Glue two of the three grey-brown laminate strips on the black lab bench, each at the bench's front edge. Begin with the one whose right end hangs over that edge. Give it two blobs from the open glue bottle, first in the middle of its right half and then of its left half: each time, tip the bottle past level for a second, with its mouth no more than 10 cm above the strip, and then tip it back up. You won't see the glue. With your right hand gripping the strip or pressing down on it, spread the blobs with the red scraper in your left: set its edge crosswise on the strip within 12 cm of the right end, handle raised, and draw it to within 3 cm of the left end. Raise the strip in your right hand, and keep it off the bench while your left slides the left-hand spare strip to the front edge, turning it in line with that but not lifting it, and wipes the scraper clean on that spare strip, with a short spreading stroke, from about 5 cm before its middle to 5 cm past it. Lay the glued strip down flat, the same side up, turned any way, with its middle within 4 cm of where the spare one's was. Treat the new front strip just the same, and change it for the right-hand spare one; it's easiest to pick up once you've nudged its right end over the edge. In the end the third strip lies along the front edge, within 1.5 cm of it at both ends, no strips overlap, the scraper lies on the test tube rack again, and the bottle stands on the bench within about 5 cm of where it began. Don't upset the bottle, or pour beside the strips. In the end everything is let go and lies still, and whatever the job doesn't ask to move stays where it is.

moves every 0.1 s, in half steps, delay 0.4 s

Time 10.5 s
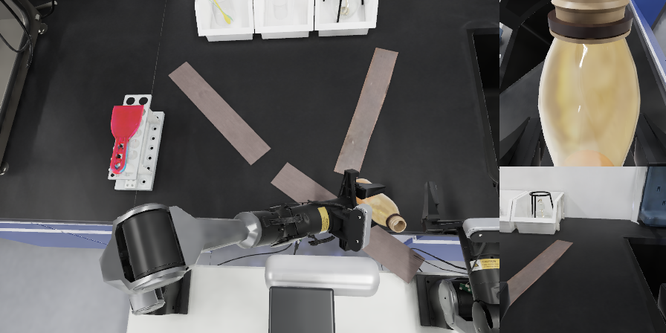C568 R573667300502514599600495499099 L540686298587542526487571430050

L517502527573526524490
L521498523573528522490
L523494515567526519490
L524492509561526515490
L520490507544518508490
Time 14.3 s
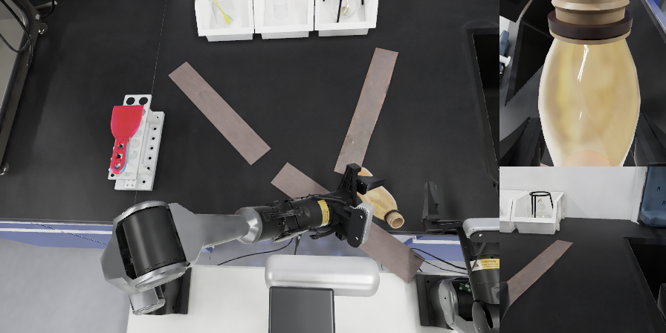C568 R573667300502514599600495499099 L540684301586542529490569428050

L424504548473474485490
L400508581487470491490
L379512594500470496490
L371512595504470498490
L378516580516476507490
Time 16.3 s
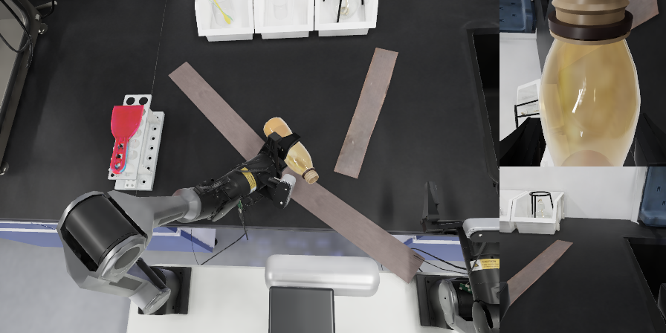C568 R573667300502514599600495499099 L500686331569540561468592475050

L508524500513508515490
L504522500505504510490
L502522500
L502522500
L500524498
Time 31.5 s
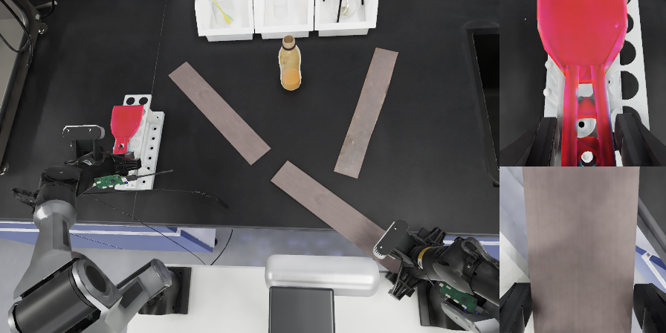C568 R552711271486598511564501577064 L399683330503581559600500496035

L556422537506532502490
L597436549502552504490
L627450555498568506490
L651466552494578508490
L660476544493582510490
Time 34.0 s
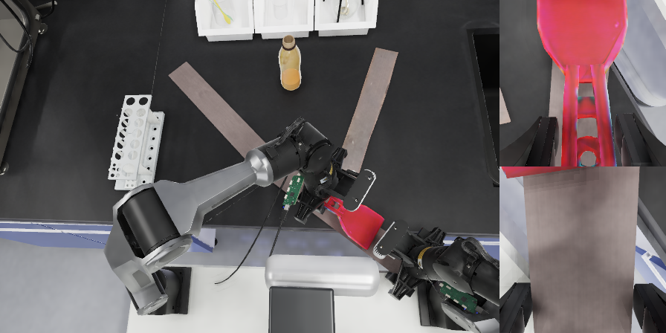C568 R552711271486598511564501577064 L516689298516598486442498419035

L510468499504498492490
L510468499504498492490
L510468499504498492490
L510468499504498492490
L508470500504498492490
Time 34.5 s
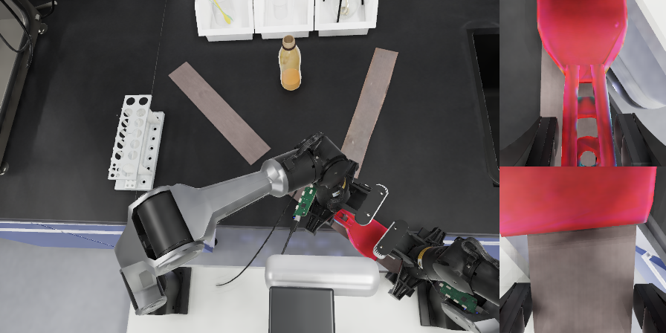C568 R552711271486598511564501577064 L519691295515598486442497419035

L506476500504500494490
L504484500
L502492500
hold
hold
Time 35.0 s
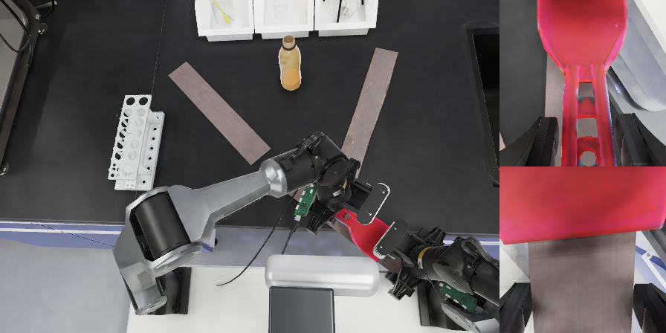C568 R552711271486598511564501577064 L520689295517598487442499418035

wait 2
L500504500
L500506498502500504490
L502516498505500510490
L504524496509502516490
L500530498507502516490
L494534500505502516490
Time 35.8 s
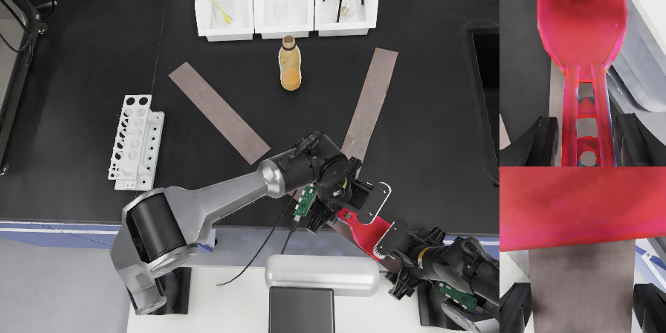C568 R552711271486598511564501577064 L520687295518598488442501418035

L486532507503500512490
L485528511502500508490
L477526515500500506490
L467526522500500508490
L454522534500500508490
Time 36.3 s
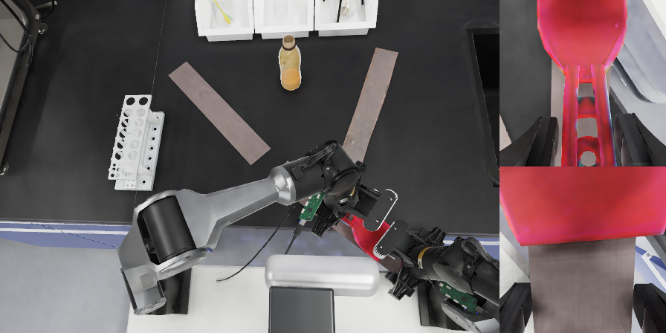C568 R552711271486598511564501577064 L521690295512599493441502419035

L440520547500500508490
L431518554502502508490
L429514556502502508490
L431512556502502508490
L431512556502502508490
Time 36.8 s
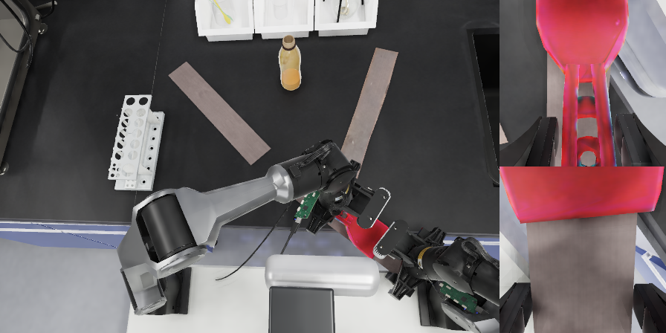C568 R552711271486598511564501577064 L516692299510599493442501419035

L431512554502502508490
L431512554502502508490
L429512552502502508490
L429512552502502508490
L429512552502502508490
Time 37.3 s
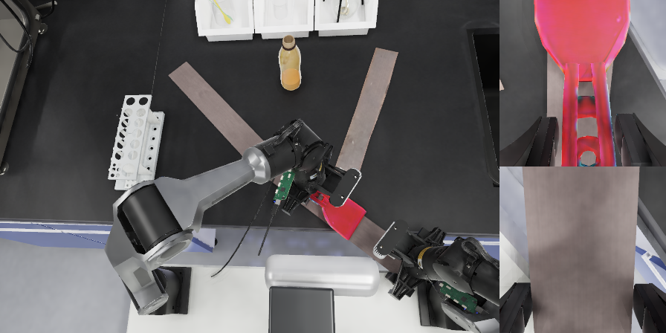C568 R552711271486598511564501577064 L505693309508600495442501419035

L431512552502502508490
L428512550502502508490
L428514550501504510490
L428514548501504510490
L428514548501504510490
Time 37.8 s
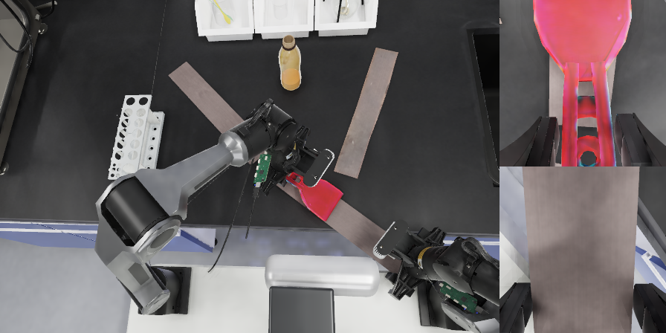C568 R552711271486598511564501577064 L493693320507600497442502419035

L426514548499502510490
L426514548499502510490
L426514548499502510490
L428516548499502510490
L434518541496502508490
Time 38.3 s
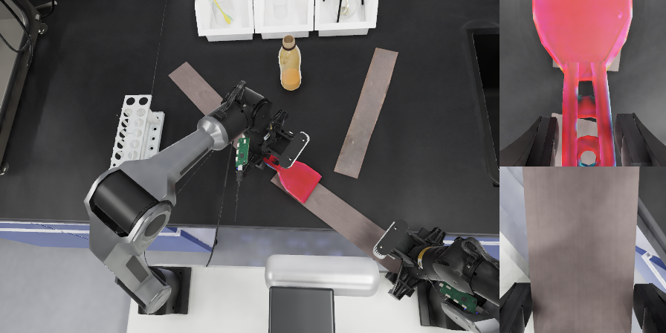C568 R552711271486598511564501577064 L481692330505600500442503419035

L438518537496502508490
L451514525496504508490
L465512514496504506490
L476496503504504498490
L484480499509502489490
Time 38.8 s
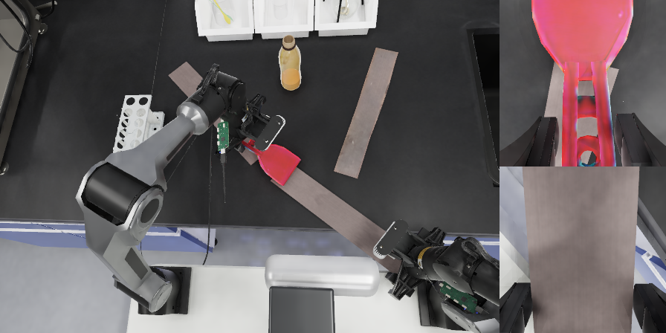C568 R552711271486598511564501577064 L471692340504600503442505419035

L488474499511502487490
L494476500511500487490
L494494498506500492490
L494506498
L494512498
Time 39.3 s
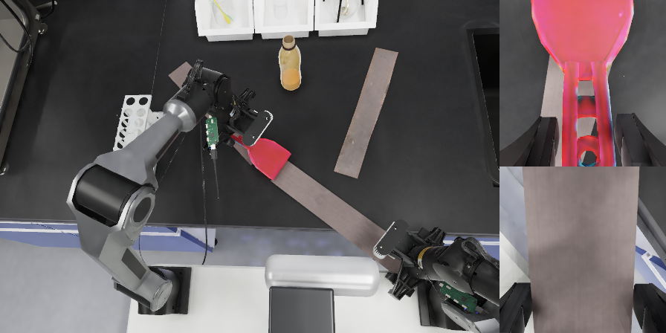C568 R552711271486598511564501577064 L466688342507599509441511420035

L494512498
L494512498
L494512500
L496510500
L498508500
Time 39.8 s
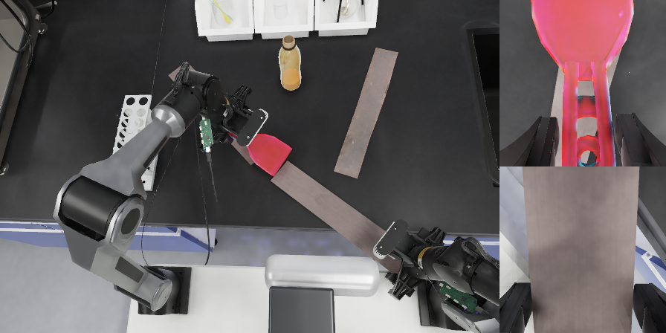C568 R552711271486598511564501577064 L466686342511599512441516421035

L500508500
L500506500
L500506500
L500504498
hold
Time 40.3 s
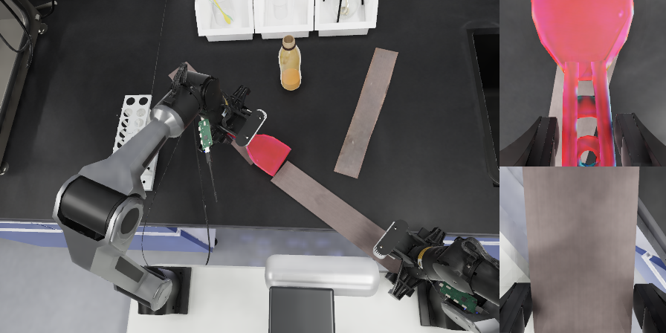C568 R552711271486598511564501577064 L466686342511599512441516421035

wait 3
L494496504500494498490
L487492511500488498490
L469480522500472494490
L456468530499458490490
R500496500 L432454538501438484490
R500490500 L416444540501424482490
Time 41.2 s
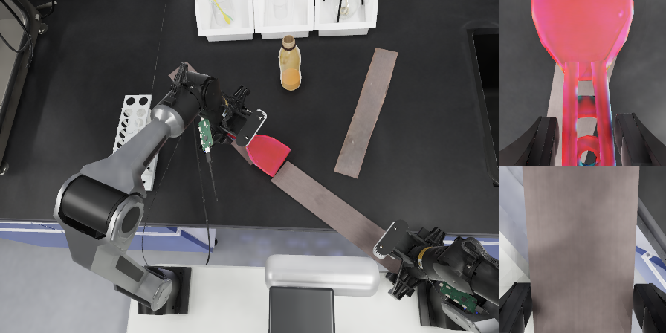C568 R552711271486598511564501577064 L465687342511599511442516420035

R500478500 L402438535501414478490
R500466502 L397438527503410476490
R507456510500506500490 L393442514503410476490
R511452517500510500490 L392448504505408476490
R524454531500518500490 L391458488503408476490
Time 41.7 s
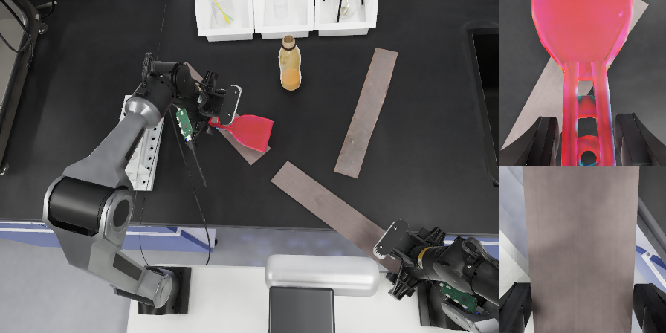C568 R552710271486598511564501577064 L450681350514598516483518403035

R530458540500522498490 L393468478505410474490
R541464548500528500490 L398476467507410474490
R549470552500530500490 L402482461509410474490
R548476546498528500490 L407492451509408476490
R544480538498524500490 L411500445511408475490
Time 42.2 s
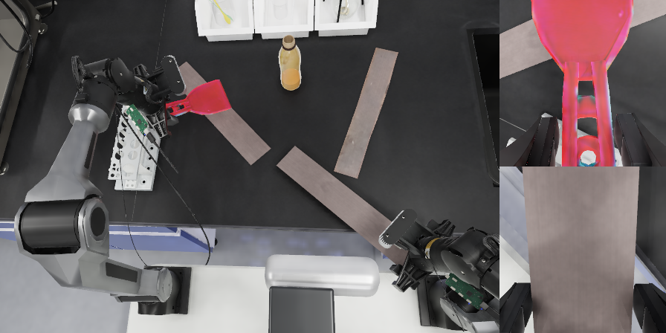C568 R554702275487598512570501572064 L429673351514596525541518411035

R531486524498516500490 L423510442511414477490
R523492515498512500490 L431516446511420479490
R510494505498506502490 L448524457509438484490
R504496502 L460530468509450487490
L475532485508468494490
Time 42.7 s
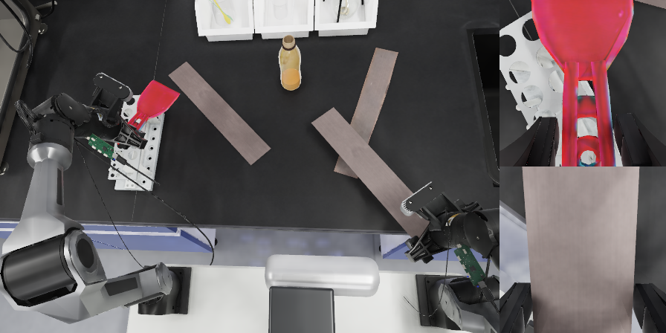C568 R564697285490598516583499555064 L407673337508593537591508460035

L484530499506482496490
R498498498 L490526509506490498490
R498498498 L493522510506496500490
L495522510
L493518510
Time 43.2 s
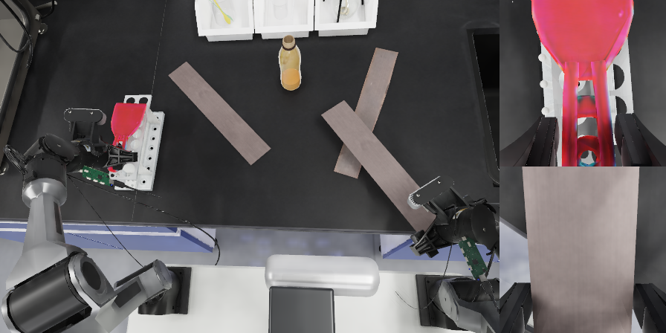C568 R566696286491598516585499553064 L400679329503591541599501489035

L495514510
L495512510
L495510510
L495508510
L494506508
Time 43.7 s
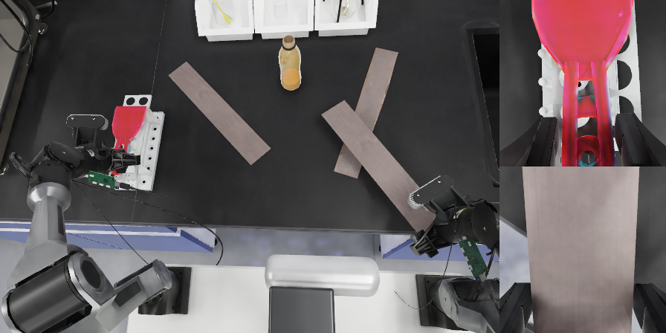C568 R566696286490598515585500553064 L400682329503590543600501491035

L494506508
L494506508
L496504508
L496502506
L498500504
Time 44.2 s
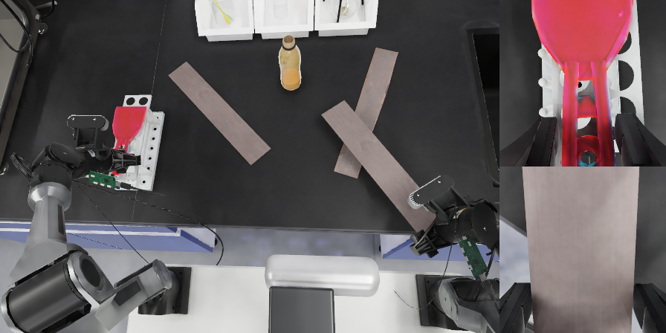C568 R566696286490598515585500553064 L400683329503590543600501492035

hold
hold
L500500502500500500521
L500500500500500500521
L500500500500500500517
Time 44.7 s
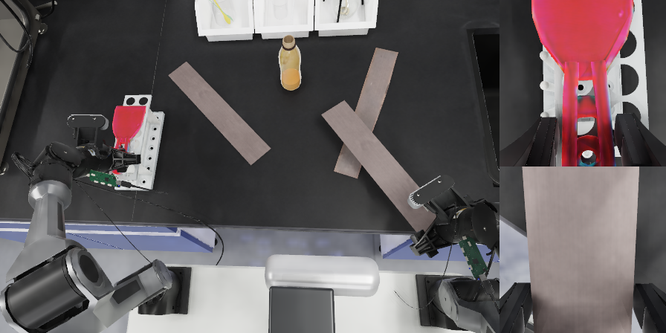C568 R566696286490598515585500553064 L399684330503590543600501492035

hold
hold
hold
hold
hold
hold
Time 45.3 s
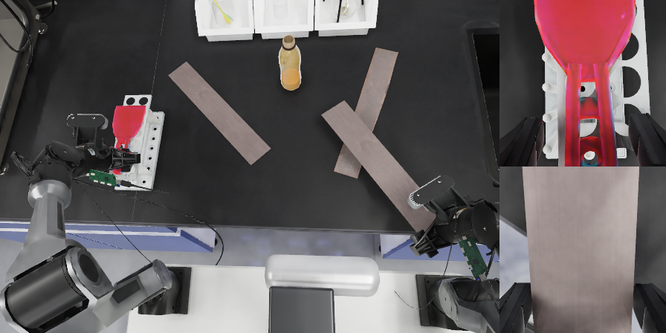C568 R566696286490598515585501553064 L399683330502590544600501492054

L502492498
L502486498
L512464505496496496500
L521444515494494494500
L548434532487486489508
L572436544481478485508
L597456553475466483509
L611476558469456484505
L619502556471448489507
L623518554474446495506
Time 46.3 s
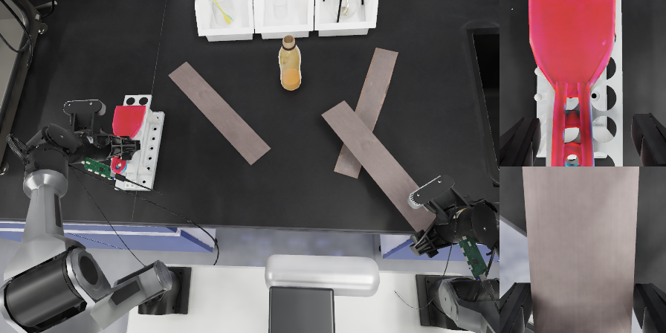C568 R566696286490598515585501553064 L404675334506592540600495497060

L621536546480446503508
L618546540486448509506
L614558530493452512508
L607562522499458512505
L597566517505464512506
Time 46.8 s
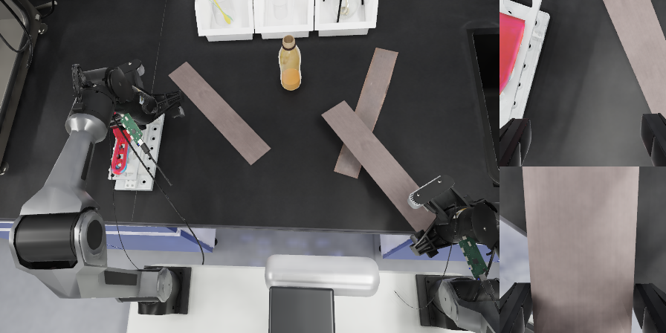C568 R566696286490598515585501553064 L432676348505598521594488532074

L591568513509470512500
L567558511511478511500
L544546508511484509500
L518522509510492507500
L501502510510498505500
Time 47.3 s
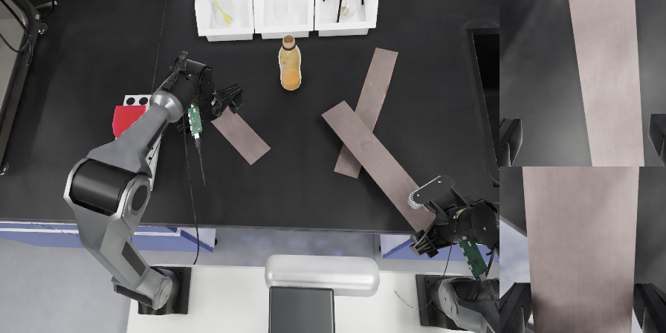C568 R566696286490598515585501553064 L455692352495599514582496557084

L490486507508502506500
L488478505506504506500
L486478501506504508500
L486478501506504508500
L486476501506504508500
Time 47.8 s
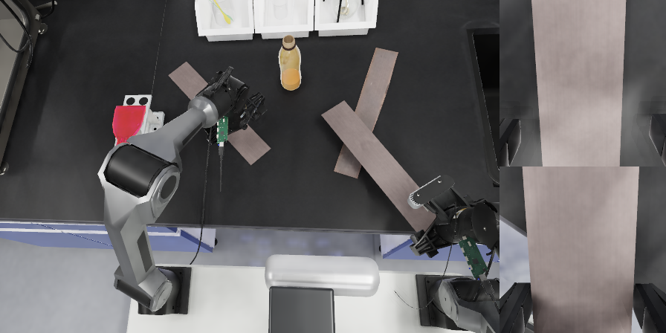C568 R566696286490598515585501553064 L464705353492599515576496565085

L486476501504504508500
L490478501504502506500
L494480500
L496488498
L498494496
hold
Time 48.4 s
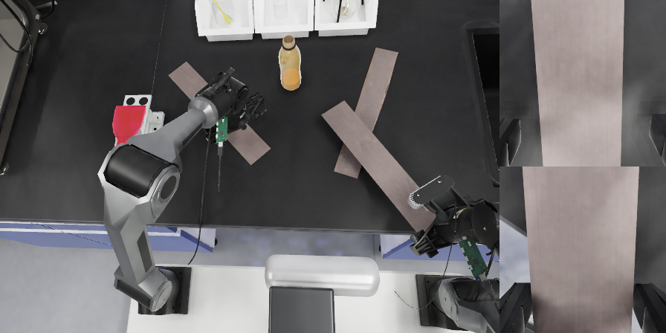C568 R566696286490598515585501553064 L463704354490598517577497564085

hold
hold
hold
hold
L498512500
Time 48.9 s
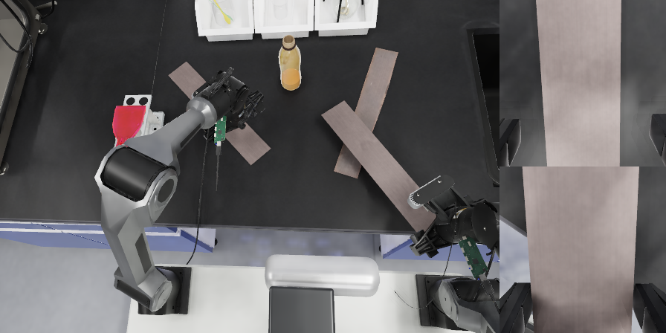C568 R566696286490598515585501553064 L463702353489598518577497564085

L498524500
L498534500
L500538502
L500538504
L502532504
L502528504
L502524504
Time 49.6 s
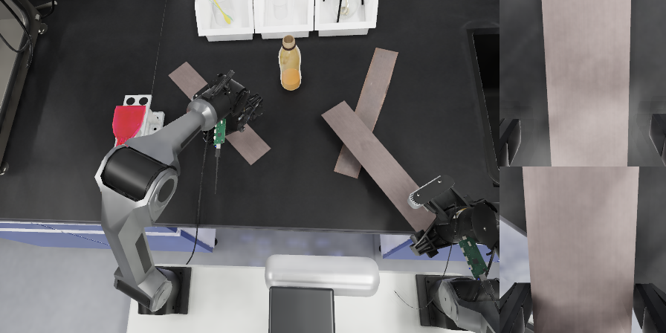C568 R566696286490598515585501553064 L462705352489598517577498564085

L502520504
L502516504
L502512504
L502512504
L502514504500502500485
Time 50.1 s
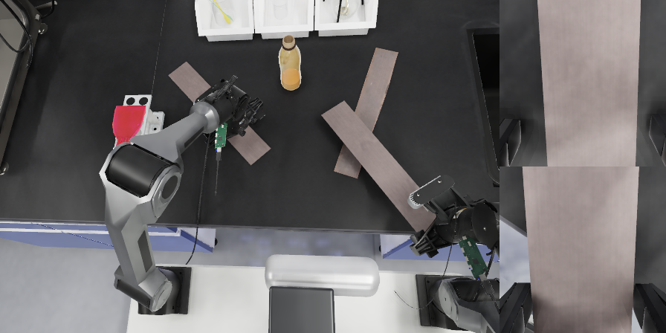C568 R566696286490598515585501553064 L462708352489598517577498564085

L502512504500502498485
L502512502500502498492
L502512500
L502510500
L502510502
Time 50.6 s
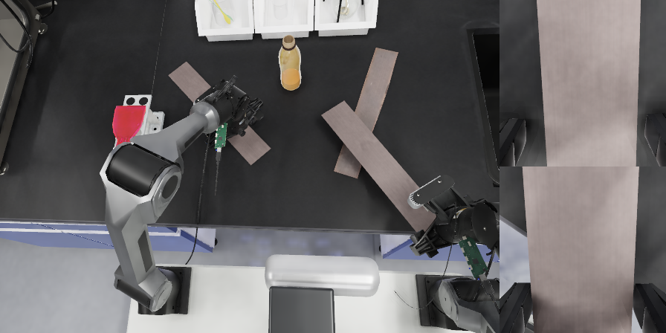C568 R566696286490598515585501553064 L462708353489598518577498563071

L502510502500500498483
L502510500500500498483
L502510500500500498490
L502510500500500498490
L502510500500500498490
L502510500
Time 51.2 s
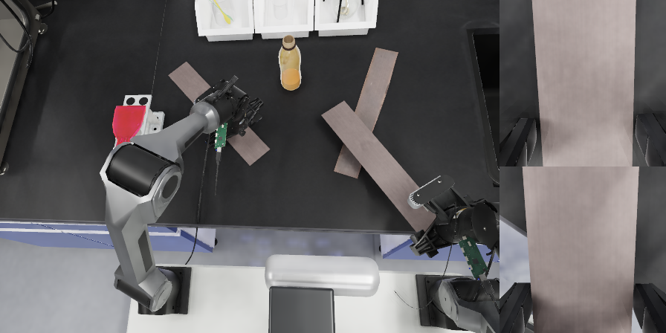C568 R566696286490598515585501553064 L462708353489598518578497563064

L502510500
L502510500
L502510500
L502510500
L502510500
L502510500
L502510500
L500488498496502498508
L500466496494506496500
L493472490494514498500
L489476483496518498500
L478482471498526498500
L472484463498534498500
L470488458498544496500
L468490454496552496500
